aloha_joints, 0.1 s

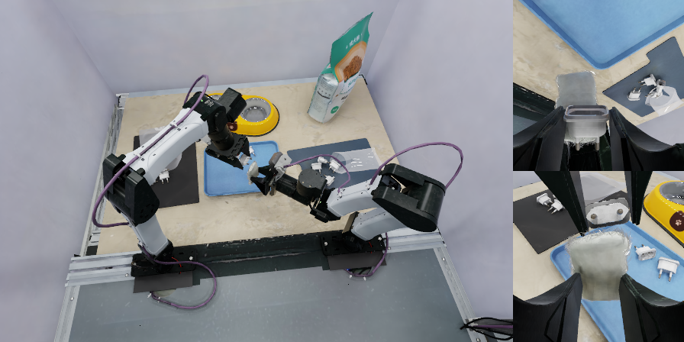R joints 55 77 12 65 1 -1, 213 -10 146, 59 80 -1, 80 -59 1, 34. L joints -42 101 97 -75 3 -97, 248 26 185, 10 -16 -98, 81 -56 18, 38. Camera -190 12 889, 49 -3 -87, -10 -99 -2
[-0.728, 1.757, 1.691, -1.306, 0.051, -1.693, 0.45, 0.967, 1.346, 0.213, 1.131, 0.016, -0.012, 0.40]

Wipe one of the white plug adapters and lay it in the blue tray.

[-0.726, 1.750, 1.695, -1.316, 0.059, -1.683, 0.00, 0.967, 1.347, 0.213, 1.131, 0.016, -0.012, 0.00]
